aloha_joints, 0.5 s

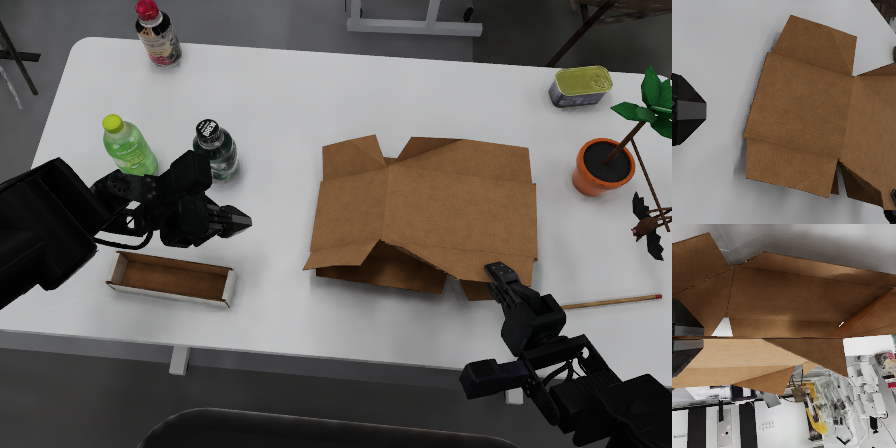R joints 2 -51 40 -99 39 6 -10, 430 -192 105, 83 45 -33, 38 0 93, 3. L joints -29 53 -54 -86 27 12 -40, 454 200 100, 25 -68 -69, -94 -34 -1, 0. Camera 140 4 896, 39 6 -92, 15 -99 0
[-0.510, 0.923, -0.943, -1.507, 0.475, 0.205, -0.707, 0.00, 0.041, -0.887, 0.706, -1.728, 0.675, 0.099, -0.175, 0.03]

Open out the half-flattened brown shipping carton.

[-0.591, 0.625, -1.017, -1.307, 0.380, 0.259, -0.648, 0.00, 0.135, -0.909, 0.674, -1.798, 0.692, 0.142, -0.192, 0.00]
